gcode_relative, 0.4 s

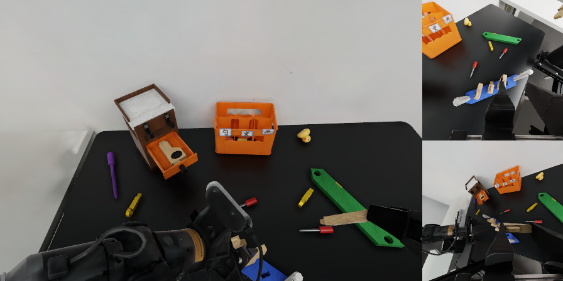R 148 -192 320, 66 51 -56, 17 -82 -55, 48. L 154 -2 194, 27 -62 -74, -85 -52 12, 43. Camera 27 36 628, 65 3 -76, -1 -100 -4

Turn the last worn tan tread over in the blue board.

T1 G91 G1 X0.2 Y-0.3 Z-0.1 A0.0 B0.0 C0.0 S42.4
T2 G91 G1 X-3.0 Y2.5 Z-23.5 A7.9 B-0.4 C-8.4 S43.5
